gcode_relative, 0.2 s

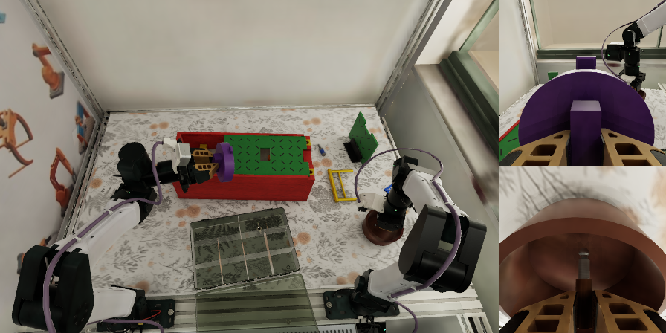R 209 -422 54, -9 -12 -99, 88 -48 -2, 10. L 305 81 274, 19 -98 2, -98 -19 -5, 18. Camera -102 16 879, 54 -3 -84, -5 -100 1

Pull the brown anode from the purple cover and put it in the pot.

T1 G91 G1 X-0.4 Y-0.1 Z0.0 A-0.2 B0.0 C0.0 S0.0
T2 G91 G1 X0.0 Y0.0 Z0.0 A0.0 B0.0 C0.0 S0.0
